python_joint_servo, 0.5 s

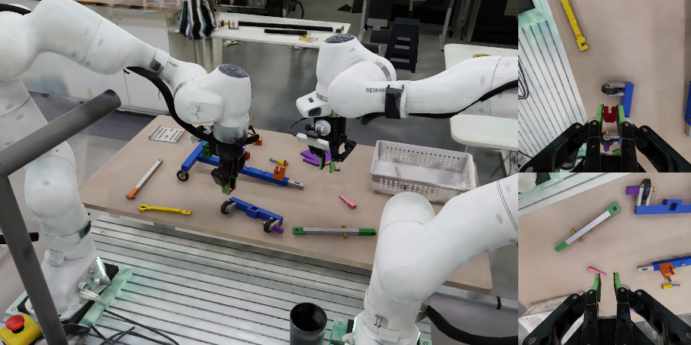R joints 90 -53 -45 -147 -38 103 -97, 301 -205 170, 4 0 -100, 23 97 1, 21. L joints -53 -15 -7 -142 4 124 -134, 229 49 99, 4 9 -100, 97 -26 2, 19. Camera -731 -326 829, 80 24 -55, 29 -96 0
right.servo_j([1.571, -0.920, -0.793, -2.567, -0.668, 1.792, -1.693])
right.gripper.move(0.021)
left.servo_j([-0.923, -0.268, -0.115, -2.481, 0.075, 2.168, -2.338])
left.gripper.move(0.019)

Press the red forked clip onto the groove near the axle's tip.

right.servo_j([1.764, -0.811, -0.918, -2.545, -0.572, 1.890, -1.878])
left.servo_j([-1.032, -0.342, 0.032, -2.638, -0.296, 2.482, -2.039])
left.gripper.move(0.000)
